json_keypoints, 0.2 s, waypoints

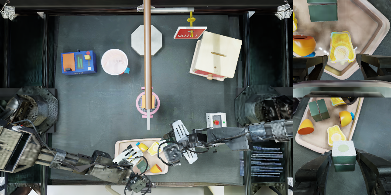R -129 -77 93, -25 59 -77, 92 39 1, 37. L -182 86 32, 0 1 -100, -61 79 1, 48. Camera 19 -3 861, 4 0 -100, 0 -100 0
{"right": {"points": [-99.6, -148.2, 185.0, -155.4, -88.0, 92.9, -102.8, -65.6, 93.4]}, "left": {"points": [-181.7, 85.6, 151.9, -202.9, 113.3, 32.1, -161.1, 59.3, 31.7]}}

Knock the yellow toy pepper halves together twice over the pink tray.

{"right": {"points": [-99.6, -148.4, 185.0, -138.3, -81.0, 93.1, -119.9, -73.2, 93.3]}, "left": {"points": [-182.1, 84.9, 154.1, -190.1, 95.5, 34.2, -174.7, 75.6, 34.0]}}
